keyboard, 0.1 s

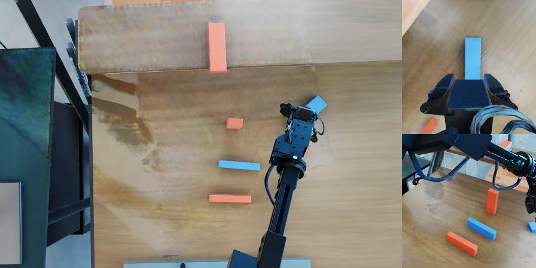R 172 799 68, 19 96 20, 68 2 -74, 55. Camera 845, -4 100 5, 100 4 0

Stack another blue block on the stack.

-
